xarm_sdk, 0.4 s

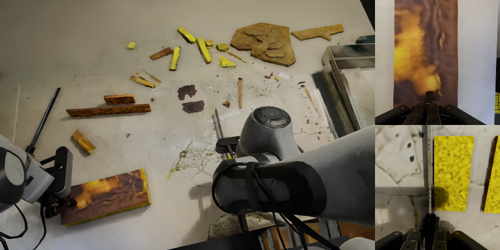R 250 -148 24, -22 8 -97, 0 -100 -8, 17. L 308 324 57, -23 -19 -95, -97 -6 25, 0. Camera 147 21 772, 43 -8 -90, -19 -98 0
right.set_servo_cartesian([249.8, -148.2, 24.3, -175.4, 12.5, 0.8])
right.set_gripper_position(163)
left.set_servo_cartesian([307.7, 323.8, 57.1, 165.3, -9.9, -84.0])
left.set_gripper_position(5)

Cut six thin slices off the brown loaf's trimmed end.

right.set_servo_cartesian([250.6, -84.7, 62.4, -176.8, 11.6, 1.9])
right.set_gripper_position(4)
left.set_servo_cartesian([319.4, 318.4, 47.1, 165.4, -11.5, -83.6])
left.set_gripper_position(4)
